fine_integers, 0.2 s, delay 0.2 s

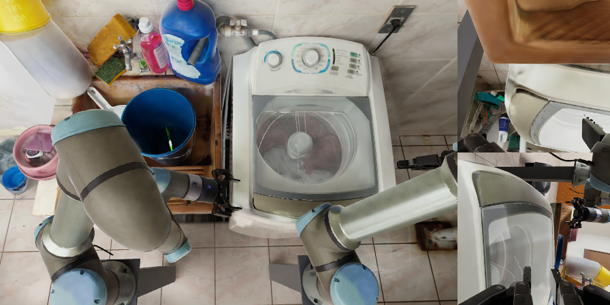R 350 -599 92, 7 93 -36, -9 37 93, 24. L 272 -70 36, 0 -79 -62, 100 0 0, 88. Camera 73 -22 991, 34 -2 -94, -2 -100 1
34977,-59862,9233,-611,25051,17104,2369,27154,-7016,3580,16787,16857,-8169,8760

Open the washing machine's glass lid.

31068,-60065,3625,-409,24918,17393,2367,25309,-10795,1233,16790,16860,-8163,8750
